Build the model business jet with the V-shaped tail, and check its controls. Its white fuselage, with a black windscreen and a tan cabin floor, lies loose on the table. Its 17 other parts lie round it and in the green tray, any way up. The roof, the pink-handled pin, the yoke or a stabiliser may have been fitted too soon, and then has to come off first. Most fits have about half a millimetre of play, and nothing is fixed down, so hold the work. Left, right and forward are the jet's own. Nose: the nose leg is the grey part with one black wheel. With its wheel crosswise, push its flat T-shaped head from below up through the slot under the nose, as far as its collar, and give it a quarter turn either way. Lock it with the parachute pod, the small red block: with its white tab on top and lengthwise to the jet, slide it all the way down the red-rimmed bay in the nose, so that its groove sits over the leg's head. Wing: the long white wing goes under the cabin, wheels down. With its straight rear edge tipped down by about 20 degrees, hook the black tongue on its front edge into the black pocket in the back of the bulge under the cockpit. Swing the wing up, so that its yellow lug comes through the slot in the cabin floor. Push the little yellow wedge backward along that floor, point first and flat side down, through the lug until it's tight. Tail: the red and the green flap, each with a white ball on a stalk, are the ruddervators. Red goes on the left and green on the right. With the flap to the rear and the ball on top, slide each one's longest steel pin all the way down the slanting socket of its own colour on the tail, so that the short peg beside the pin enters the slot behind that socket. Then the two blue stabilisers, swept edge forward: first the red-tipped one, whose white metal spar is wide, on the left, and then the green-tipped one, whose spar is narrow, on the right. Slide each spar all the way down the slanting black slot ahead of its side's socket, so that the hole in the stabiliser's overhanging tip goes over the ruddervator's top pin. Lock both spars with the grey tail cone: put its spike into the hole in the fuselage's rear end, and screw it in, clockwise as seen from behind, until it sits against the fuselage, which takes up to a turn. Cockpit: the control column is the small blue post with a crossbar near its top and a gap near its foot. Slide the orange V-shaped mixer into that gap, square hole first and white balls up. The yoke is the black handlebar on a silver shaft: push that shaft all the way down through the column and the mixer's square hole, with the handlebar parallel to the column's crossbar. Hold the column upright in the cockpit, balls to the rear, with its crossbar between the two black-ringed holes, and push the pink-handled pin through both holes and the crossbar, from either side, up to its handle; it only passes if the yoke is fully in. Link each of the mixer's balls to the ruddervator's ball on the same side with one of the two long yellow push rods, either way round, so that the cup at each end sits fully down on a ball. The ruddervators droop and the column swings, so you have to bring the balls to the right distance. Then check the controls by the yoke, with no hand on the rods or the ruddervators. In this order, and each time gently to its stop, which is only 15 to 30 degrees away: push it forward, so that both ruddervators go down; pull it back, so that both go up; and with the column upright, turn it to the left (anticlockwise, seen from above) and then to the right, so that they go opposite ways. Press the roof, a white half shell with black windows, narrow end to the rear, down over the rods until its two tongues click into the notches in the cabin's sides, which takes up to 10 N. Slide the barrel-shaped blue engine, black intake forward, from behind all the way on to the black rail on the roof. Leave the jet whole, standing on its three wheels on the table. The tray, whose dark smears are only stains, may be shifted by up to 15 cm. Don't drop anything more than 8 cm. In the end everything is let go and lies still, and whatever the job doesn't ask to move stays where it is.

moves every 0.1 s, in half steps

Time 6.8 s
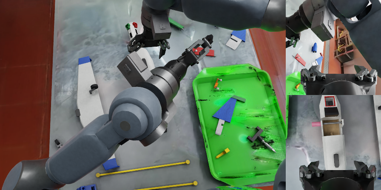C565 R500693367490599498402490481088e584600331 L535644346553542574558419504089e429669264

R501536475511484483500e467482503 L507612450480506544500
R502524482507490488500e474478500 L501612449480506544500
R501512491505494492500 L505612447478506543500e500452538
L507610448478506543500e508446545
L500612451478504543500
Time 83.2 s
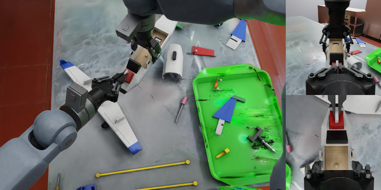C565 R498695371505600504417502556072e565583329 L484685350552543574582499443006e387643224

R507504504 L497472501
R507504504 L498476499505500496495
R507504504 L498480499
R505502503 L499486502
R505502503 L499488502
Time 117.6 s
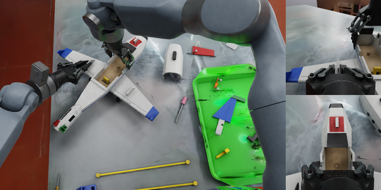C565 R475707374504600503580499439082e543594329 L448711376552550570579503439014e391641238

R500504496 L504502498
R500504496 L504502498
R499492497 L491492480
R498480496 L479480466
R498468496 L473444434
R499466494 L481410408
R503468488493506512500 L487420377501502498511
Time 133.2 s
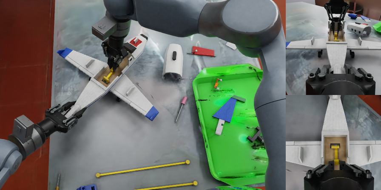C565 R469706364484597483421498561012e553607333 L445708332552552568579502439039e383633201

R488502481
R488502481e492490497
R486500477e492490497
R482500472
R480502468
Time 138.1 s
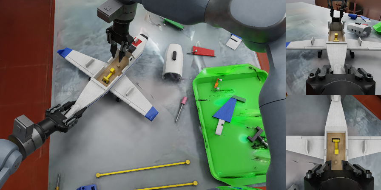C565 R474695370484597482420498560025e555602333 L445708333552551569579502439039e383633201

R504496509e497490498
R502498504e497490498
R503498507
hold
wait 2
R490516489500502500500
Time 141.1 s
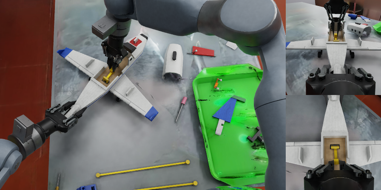C565 R469705364483597483421498561012e553605333 L445708333552551569579502439039e383633201

R515504514
R517504518
R513504513
R507504507
R505504503
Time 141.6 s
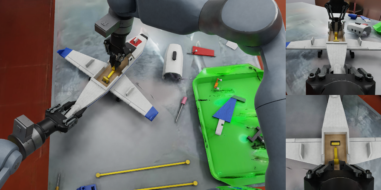C565 R470705366484597483421498561012e553605333 L445708333552551569579502439039e383633201

R505504503
R505502503
R505502503
R505504503
R503504502
R503502502
R503502502
R503504502
R503504502
R503502502
R501504498
R497506493497498501490
R493504489
R491504485
R487504480
R484504476
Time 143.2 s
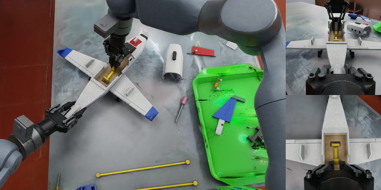C565 R470706365484597482421498561012e553605333 L445709332552551568579502439039e383633201

R483504475
R483502475
R484502476
R484502476
R485502479
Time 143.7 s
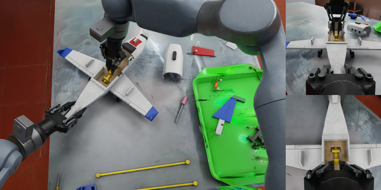C565 R467706362484597482421498561012e552605333 L445709332552551568579502439039e383633201

R485500479
R487500483
R491502488
R494502491
R495500492
R495500492
R495502492
R495502492
R495500492
R495500492
R495502492
R495502492
R495500492
R495500492
R498500499
R501500503
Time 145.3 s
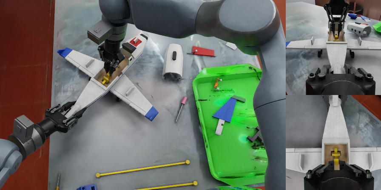C565 R466706360484597482421498561012e552605333 L445709333552551568579502439039e383633201

R501500503500500500514 L500498500501500498514
R499500502500502500511 L498498499500500500512
R498500499500502500509 L497504498499500502509
R496498500 L495514492
R496498500 L493514493
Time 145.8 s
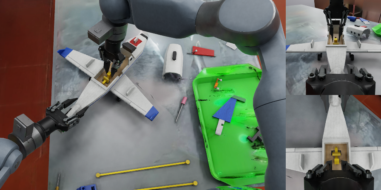C565 R467706360485597482421499561021e552604333 L446706334552550569579503438049e383632200

R496498500 L493514493
R496498500 L493514493
R500478504 L481502477
R504460509 L471492463
R521418520502506501500 L460444454
R536392525502512501500 L462400451
R574392536502524497500 L468396464
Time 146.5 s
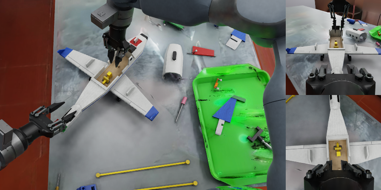C565 R473690364485597484425500567021e559596332 L438693325552551569579502439049e383625189

R605412539503534492500 L485418474
R631446546504542490507 L492450483
R636466547505544492507 L490468489
R624506539504540490509e580474481 L494492491
R605532535503534492505e559488485 L493500496
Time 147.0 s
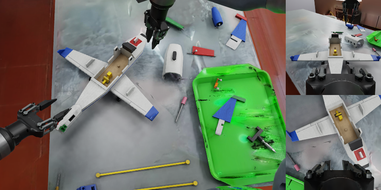C565 R505683376489599492454502589030e582587328 L437682322552550569579503438049e384620183

R600548532503532492506 L495508497
R603548535503534492505 L495508497
R604548534503534492507 L495508497
R604550534503534492505 L495508497
R604548534501534494507 L495508497
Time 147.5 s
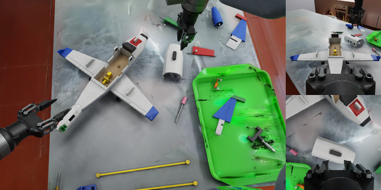C565 R531695384495600497483502599038e594590326 L437682322552550569579503438049e384620183

R603548535501534494505 L495506497
R605548539503536492507e523510493 L495504497
R603548538503534492505e517508496 L497504498
R591538535504528493505
R573530531503524495500
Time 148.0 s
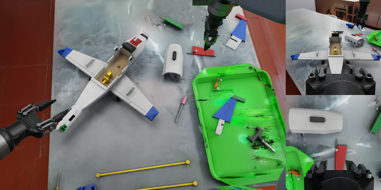C565 R555707393502600499510500599046e599594325 L436682322552551569579503439049e384620183

R545520518502516497500
R528512515501512498500
R512504507e493492500
R504502505e493490500
R499496506
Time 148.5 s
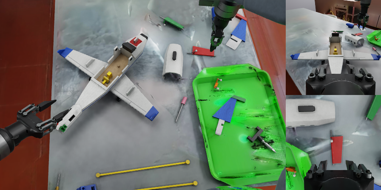C565 R561710394503600499518500598047e599595325 L436682322552551569579502439049e384620183

R496494507
R496494507
R496494507
R496494507
R496496507
R496496502
hold
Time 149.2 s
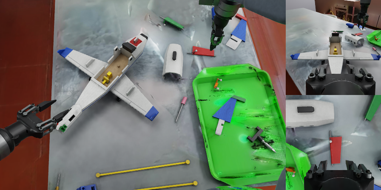C565 R560709395503600500518500598047e599595325 L436682322552551569579502439049e384620183

hold
hold
hold
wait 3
R489520503
R475538506499500502500
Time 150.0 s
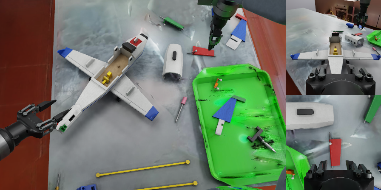C565 R558711395502600500518500598047e598596326 L436682322552551569579502439049e384620183

R477554502
R483554504
R493544503e468514513
R497532501e472504511
R505514503
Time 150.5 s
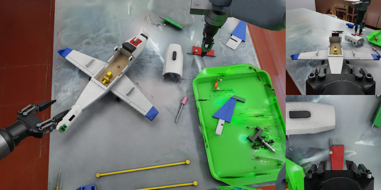C565 R555721396502600499518501598047e592600329 L436682322552551569579502439049e384620183

R505504503
R502502501498500499460
R502502501498500499460
R502502501500500500463
R501504498500500500467
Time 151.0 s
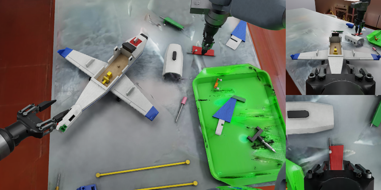C565 R555721396502600499518501598033e591600329 L436682322552551569579502439049e384620183

R501504498500500500467
R501502498498500499467
hold
hold
R503504499
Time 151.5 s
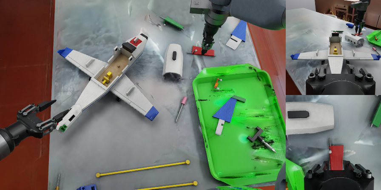C565 R555721396502600499518501598033e591600329 L436682322552551569579502439049e384620183

R503504499
hold
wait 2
R501490498 L503498511511506512500
R501476498 L504496524522514525500
R496456507504494500490 L511494535531524538495
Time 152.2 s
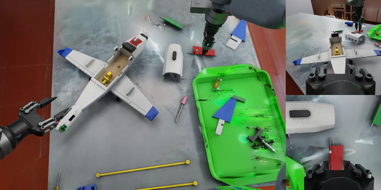C565 R555719396503600498517501599033e591598329 L436683325550550570573520434049e384621185

R491442515507490500490 L510490544537530547495
R481440526513480498490e489450491 L512488550540530549492
R475442536519470495490e481448493 L510490549542530550495
R464442543523462493490 L511490547540532549493
R456446544525458494490 L510490549540530549495e499532535
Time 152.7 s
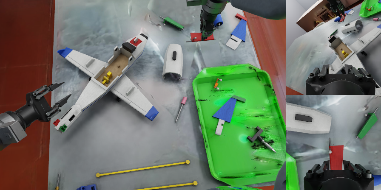C565 R551706404506599515493486599033e589588327 L438681338548547574532570436039e382625195

R434440549530446493490 L509488550540530549493e499534535
R416430552536434492490 L512492545542530547500
R397422549539426494490 L508490547540530549494
R395422543541426495486 L509494546539530548500
R379428521538424495500 L510490549540530549494
